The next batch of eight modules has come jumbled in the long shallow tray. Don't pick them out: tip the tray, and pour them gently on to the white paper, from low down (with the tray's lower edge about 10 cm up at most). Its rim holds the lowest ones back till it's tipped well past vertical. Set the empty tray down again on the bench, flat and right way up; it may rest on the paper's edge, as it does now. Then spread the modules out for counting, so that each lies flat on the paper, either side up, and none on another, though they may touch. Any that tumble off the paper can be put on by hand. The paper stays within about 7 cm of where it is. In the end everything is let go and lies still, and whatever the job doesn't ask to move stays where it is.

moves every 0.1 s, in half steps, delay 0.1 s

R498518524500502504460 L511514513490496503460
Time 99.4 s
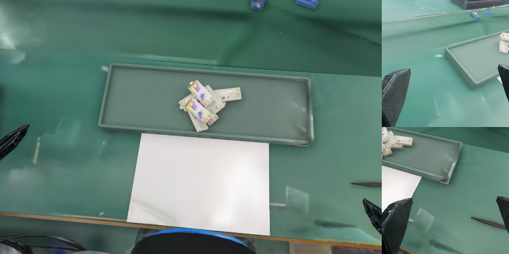C573 R579612260479556580597502524082e580610196 L424616294555525580583494445082e426626229

R494536547500502506460 L522526528480492506460
R490542551499502508460 L527528532476492506460
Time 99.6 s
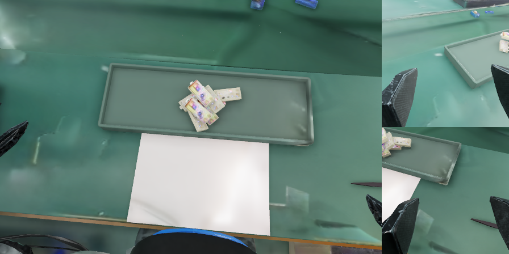C573 R579613264479554582597503523050e581612198 L426618296553529579584492447049e426626230

R490550551495502508478e508512519 L529530532475492508478
R490554557495502510490e505506514 L531534534473490508491e493480517
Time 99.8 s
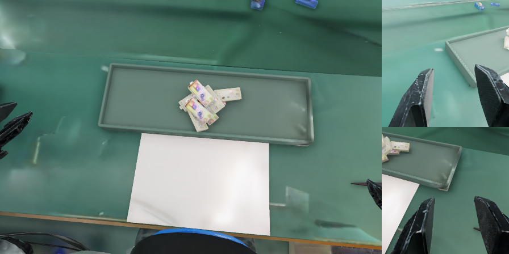C573 R578618269479555581598505522030e582614201 L428621299551537578586490449029e426625232

R490544555499500510500 L531530532476492506500e495482518
R490538559503502510500 L533530532476492504500
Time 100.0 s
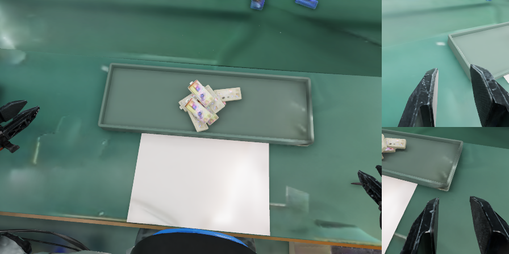C573 R577623273478555580597509521028e582615202 L430624302546545577588489453028e425624233

R491540563503502508500 L533532534474490504500
R490536559501502508500 L528530530474492506500
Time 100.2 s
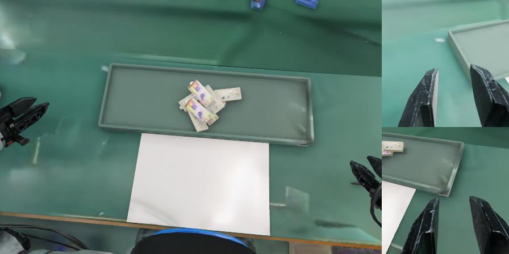C573 R576626279477554581597511521028e583616205 L433626305544550575589487457028e425622236

R492540559490502505500 L528534528472492506500
R495540565480504504500 L530538530470490506500
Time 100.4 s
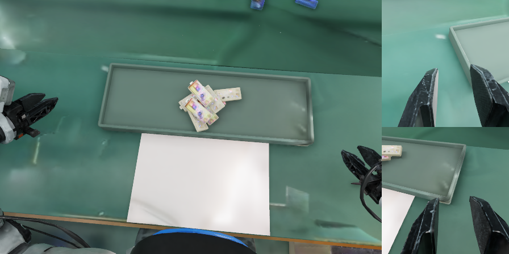C573 R576629284476555580597513520028e584617210 L436628308541556572590486459028e426621241

R494534559480502504500 L526534526474490506500
R494540557476504504500e513464563 L528540528470492504500
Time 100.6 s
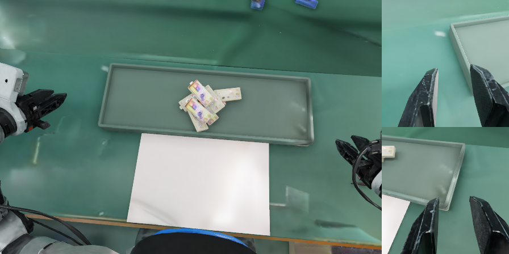C573 R575632290477560577597515518028e585615215 L439631311538562568592484463028e427620245

R495542563472506504500e510464573 L533544534468492504500
R494532559476504504500 L533540532472492502500
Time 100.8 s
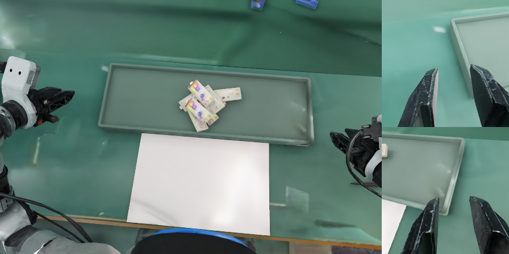C573 R575635296477565573597516516028e586613222 L442633314536568564592483466028e429619250

R494540557474506506500 L532548530468492502500
R500544552472506502500 L532544530470492502500e528480552
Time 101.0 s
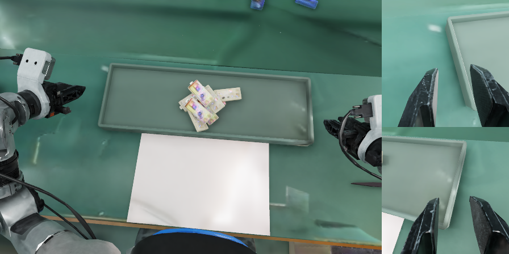C573 R574638301476569568597520514028e586611230 L445637317535573558593480469028e431617256

R502536554476506500500 L530538530472494504500
R508530527482504499500 L523528514480498502500
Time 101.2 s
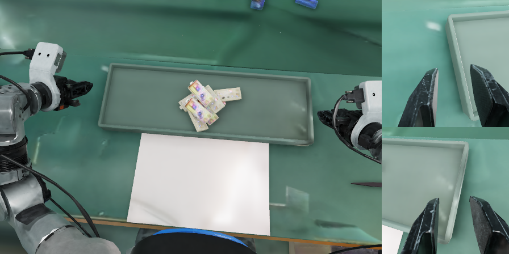C573 R573641307476573564597522512028e585610236 L447640320532578553594479473028e434616260

R506524522486502499500 L519524515484498501500
R502512526490502499500 L519516517488498501500
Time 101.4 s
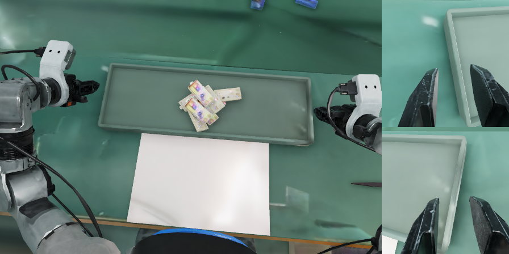C573 R573645308476577559597523509028e583610241 L449643321532581549594478475028e436615263

R499504534492502499500 L520512521490496501500
R502504526492502499500 L511508517492496503500
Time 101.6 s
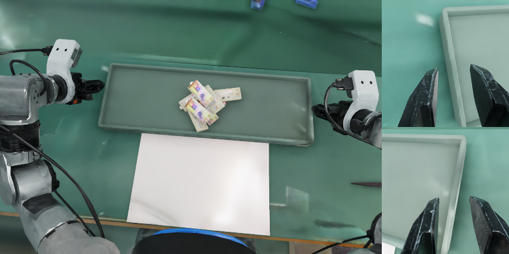C573 R573646311476579557597523508028e582610244 L451645322532583546594477476028e437614265

R504502522 L509506513492496503500
R502498520496500500500 L509502513
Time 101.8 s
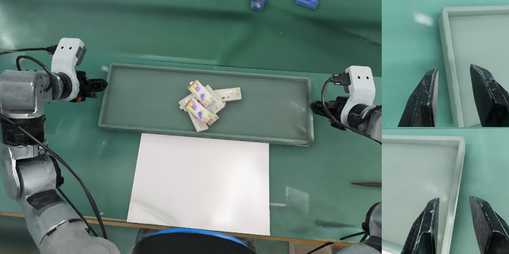C573 R573648312477581554597523507028e580609247 L452646323531584543595476478028e439614266

R500494520 L511500513496500500500e507478512
R498490522500500500500 L511498513498500500500e507476510
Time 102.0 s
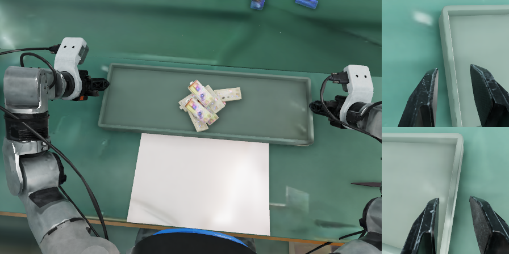C573 R573649313476582552597524506028e579609249 L452647324530586542595477479028e440612267

R498492522 L517498513496500498500
R496488522502500500500 L517500511
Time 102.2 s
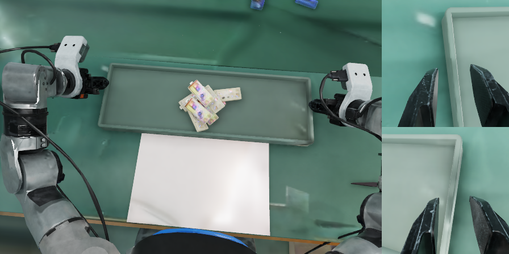C573 R573649314476583551597524505028e578608251 L452648324529587541595477480028e440611268

R499486518 L513494511
R497482514 L509490507
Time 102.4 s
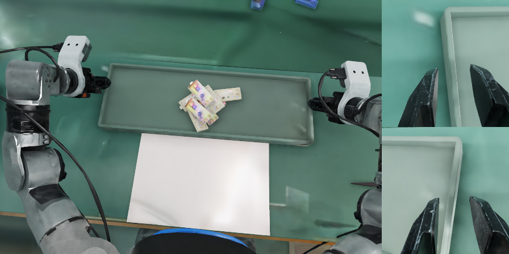C573 R573650314477583550597525504028e578608252 L453648325529587540595477481028e441611269

R497482512506498498500 L509488507
R493480513506498500500 L511486507
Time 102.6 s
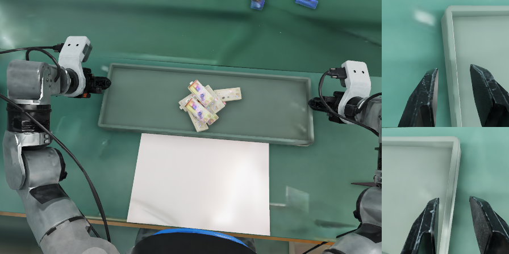C573 R574650314477583550597524504028e577608252 L453649325529587539595477481028e441611269

R493480513506498500500 L511486507
R495486510 L508490505
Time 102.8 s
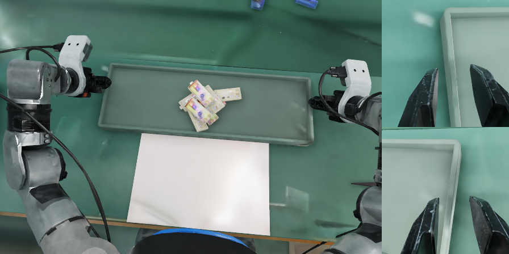C573 R573649315477583551597524505028e577607252 L453648325529587540595477480028e441611269

R496492506 L504494504
R498494504 L504496504
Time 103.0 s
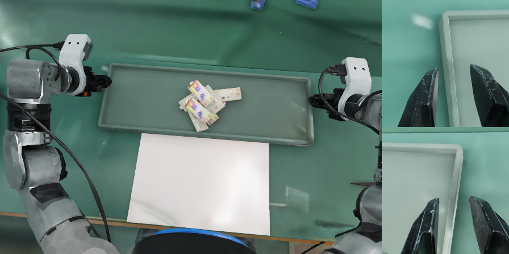C573 R573648316477582552597524505028e577607252 L454647325529587540595477480028e441610269

L504498502
hold
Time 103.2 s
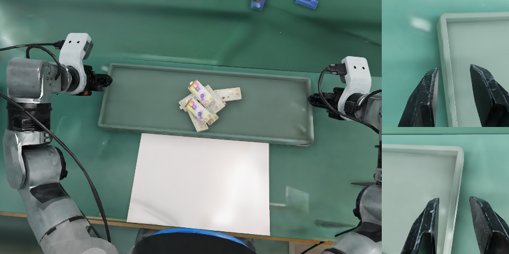C573 R573648316477582552597524505028e577607253 L454647326530586541595477480028e441610269

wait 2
R498506500496500500500 L498506498496500500500
R498510500490498501500 L498510498494500500500
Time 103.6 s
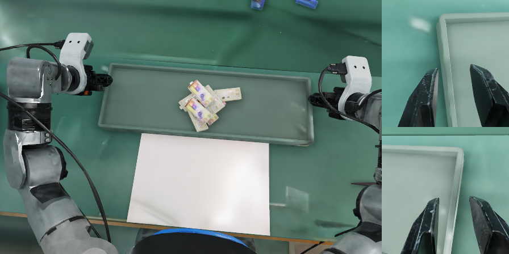C573 R573648316476582552597524505028e577607253 L454647326530586540595476480028e442610269

R498516498486500499500 L496516500492500501500
R504516496486500499500 L496514500494500502500
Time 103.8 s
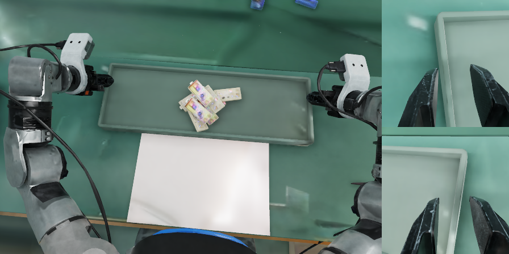C573 R572648317476584549597525506028e575606255 L455648325532587538595475480028e442610270

R504520494486502499500 L492514501494498504500
R504518496488500499500 L494514498494498504500
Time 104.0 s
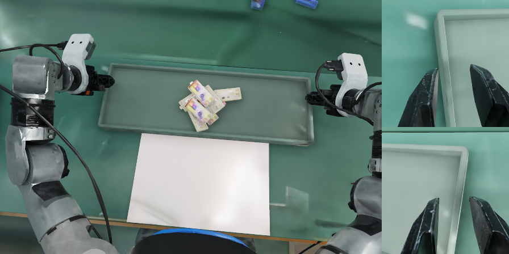C573 R572649317475585546597525504028e574605257 L455649325531588537595475480028e443609270

R504520496488500499500 L492514501494498502500
R506516498490500499500 L492512501
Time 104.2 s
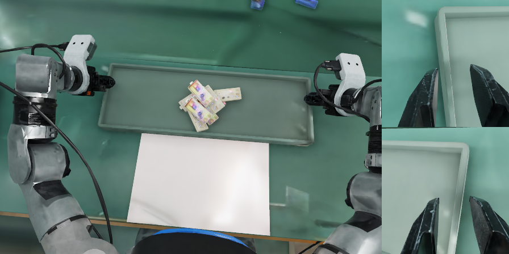C573 R571651317475587543596526504028e572604259 L455650325531588535595474481028e443609271

R506516498492502499500 L492514501
R508518495494502496500 L494514500
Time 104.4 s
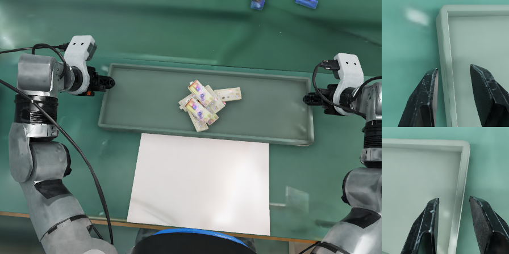C573 R571652317475587541596527503028e571604260 L455651326531588535595474481028e444609271

R506518498 L494516500498500504500e498494498
R502514498 L496512500e498492500
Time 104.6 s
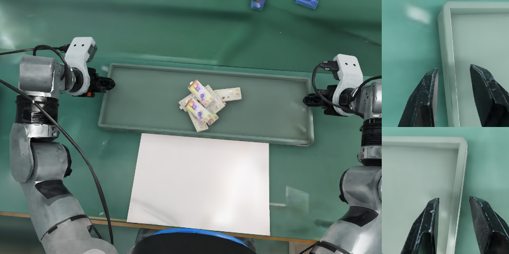C573 R571653317475588541596526502028e570604260 L454652326530589535595476481028e444609271

R504516498 L498514498
R504518498 L498516498
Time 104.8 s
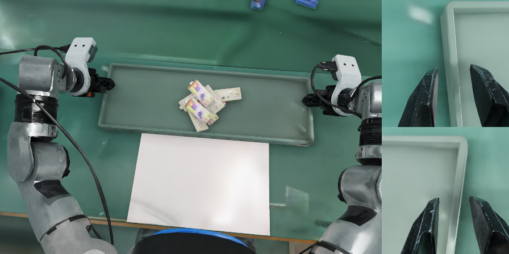C573 R572654316476588540597526502028e570605260 L454653326530589534595476481028e443609271

R502516500 L494518498
R502520498 L494518498
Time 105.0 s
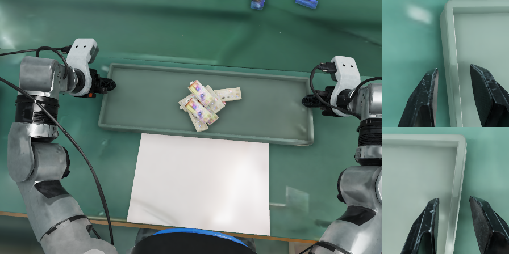C573 R571655316475588540597526502028e570605260 L454654326530589535595476481028e443609271

R500500500 L500500500500500500500
R500500500500500500500 L500500500
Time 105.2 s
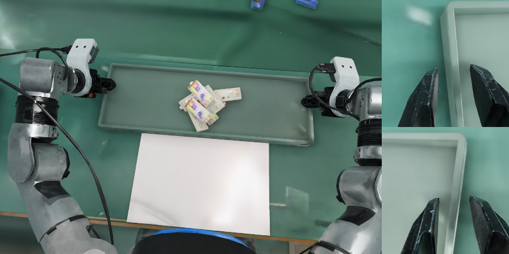C573 R571655317475588541597526503028e570605261 L454654326530589536595476481028e443609271

hold
R502504498
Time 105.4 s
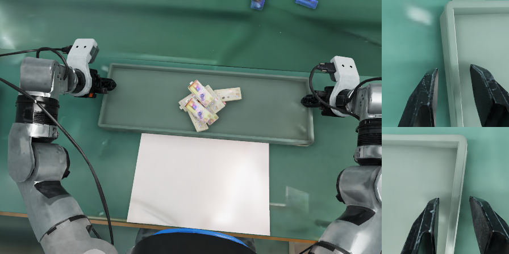C573 R571655317475588541597526502028e570605261 L455654326531589535595475481028e443609271

R502504498
R502504498
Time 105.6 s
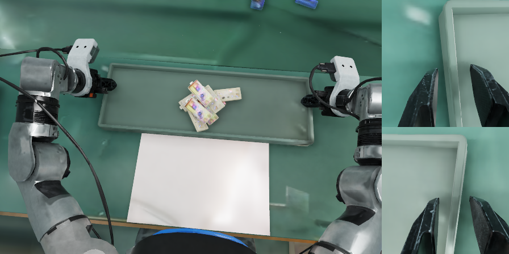C573 R571655317475588541597526502028e570605261 L455654326531589535595475481028e444609271

R504506498498500500473 L496502500500500502472
R504508498498500498473 L496500500502500502472
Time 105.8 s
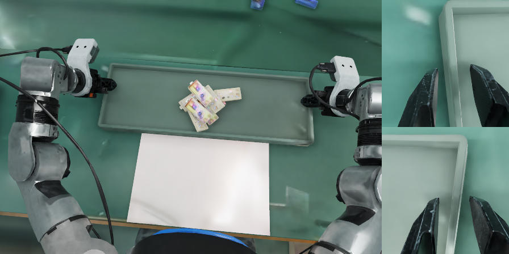C573 R571655317475588541596526503015e570605261 L455653326531588535595475481015e443609271

R504490498502500498486 L496486500504500502486
R500474500506498498490 L500470500506500500490
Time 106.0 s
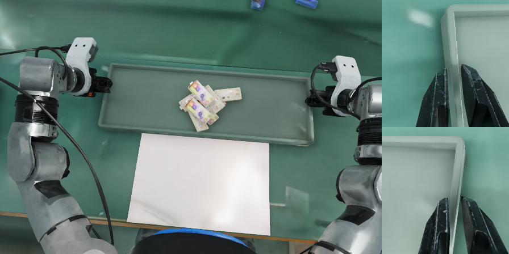C573 R572655317475588541597526502011e570605260 L454653326529589536595476480011e443609271

R498458506518498499490 L498456506518500497490
R503444516532500498490 L501444514532500496490
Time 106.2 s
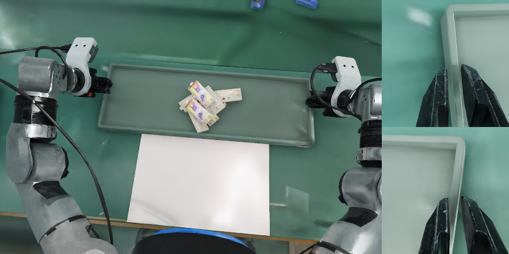C573 R572653316476587543597525503011e572606258 L454651326530588537595476480011e442609269

R500440520544500499491 L504438520544500495490
R498432524550500498491 L504430522552500494490
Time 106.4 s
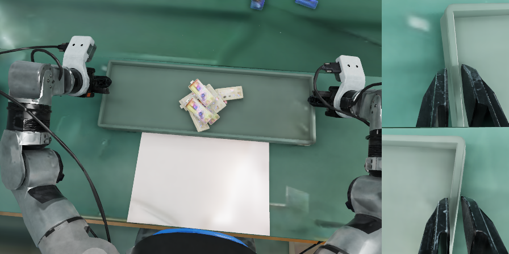C573 R572650317477583550597524505011e576608254 L455649326531584545595477477011e439612267

R497428518556498498491 L501426516556500494490e451520442
R497424512558498496490 L501422510560500493490e453518433
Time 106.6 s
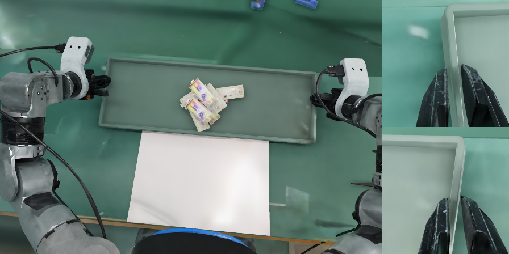C573 R572647317477576561597522509011e579611248 L455646326532577555594480474011e435614262

R496424502560500495490 L504426502560500491490
R498422500560500495490 L506424500560500491490
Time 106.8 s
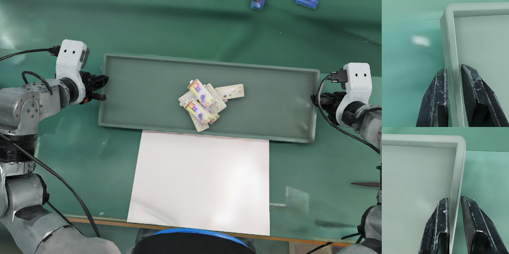C573 R572645316477568570597520512011e582614242 L454643325533569565594482471011e431617255

R497426490562500497490 L503422488562500493490
R496426480562500495490 L502424476562500493490
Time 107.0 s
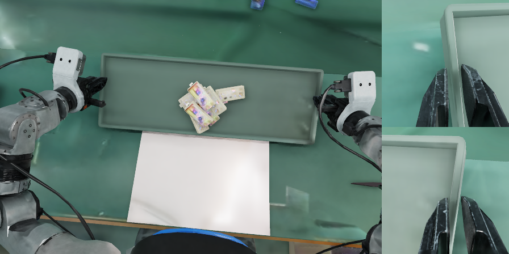C573 R572642314478557579597517515011e584617234 L454641323534558574594485469011e428620248

R498426470562502495490 L499426466562500493490
R497428464560502493490 L497428464562500495490
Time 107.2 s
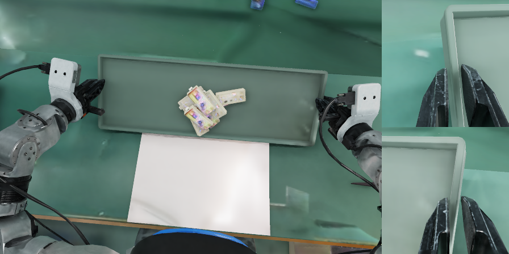C573 R572639311479545587598515516011e584620226 L454638320534546582594487468011e427623240

R497430460562500493490 L497430458562502497491
R497434456562500493491 L495434454560502499491
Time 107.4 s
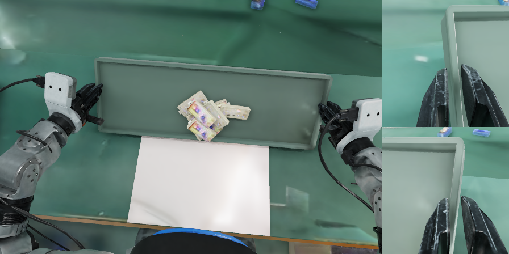C573 R572636307481532593598512516011e582624218 L454635316535532588594490467011e427628232

R497438456562498491491 L495438454560502499491
R497438458561498489491 L495440456560500501491
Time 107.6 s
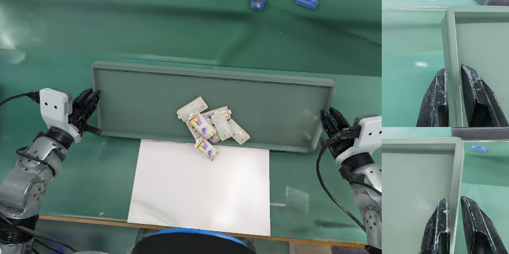C573 R571633302481517597598509518010e579628212 L454633311535518592593492465011e430632225

R496444454559500487491 L494448452560500503491
R496454446557500490491 L494456446558500504491
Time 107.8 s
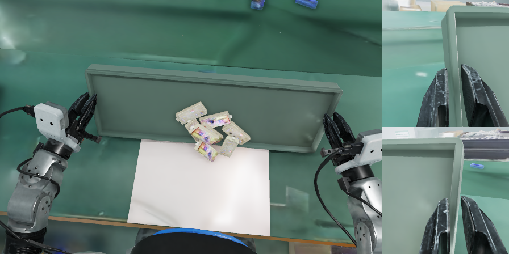C573 R571630299481502598598505519010e575632207 L453630308535503594594496465010e434637219

R495462436555500490491e435546459 L493466436556500504491
R497470428553500488491 L495474428554500504491
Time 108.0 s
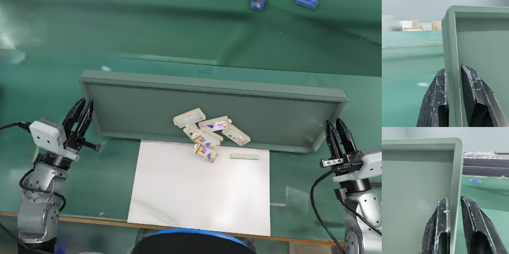C573 R571627294481486597598501519010e569636204 L453627303535487593594501465010e439641214

R496472422551502488491 L496476422552500504491
R496468418551502488491 L496472420552500504491
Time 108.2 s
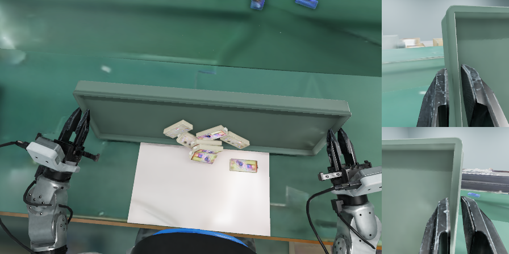C573 R570626288481472594598496519010e563640201 L452626296535473590594505465010e445644210

R494464416551502488491 L496468418550500504491
R494464416549502490491 L496466416550500504491
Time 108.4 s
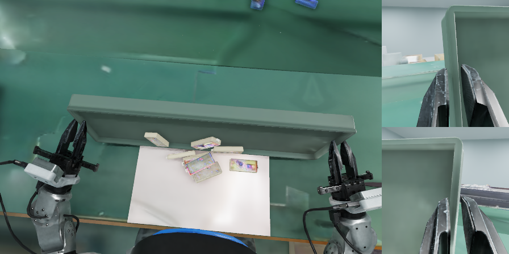C573 R569623281481459589598492517010e558642200 L451624290534459585594509467010e450646208

R495462414549502490491 L493464414550500502491
R495460414550500492491 L493460414550500502491
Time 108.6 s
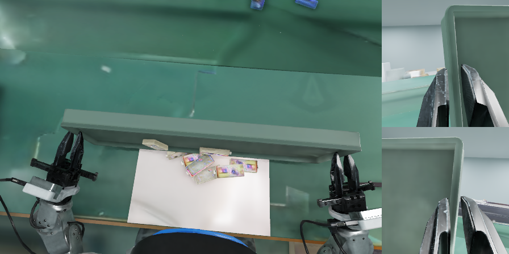C573 R569621275480446582598487515010e555643200 L451622284533447578594513469010e453647207

R496464418550502492491 L494464418550500502491
R496466422550502492491 L494466422550498500491e529512506
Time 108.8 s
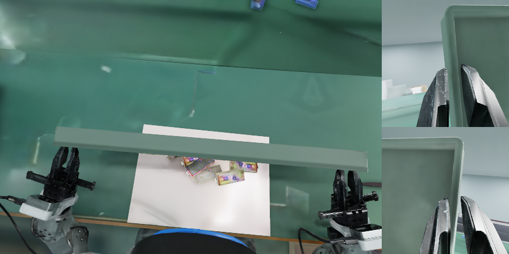C573 R568617268479435573598484514010e553644200 L450619277533436569594517471010e456648208

R496476446536502493491 L494478444536498501491e521510506
R499486466520502496491 L497486466522498502491
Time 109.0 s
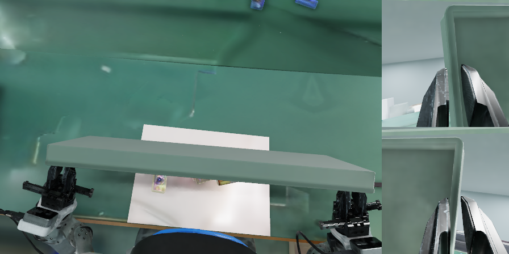C573 R568615263478426564597480511010e551645201 L450617272532427560594520474010e458649209

R499496484508502497491 L499494484508498503491
R499498490e490502499 L499496488
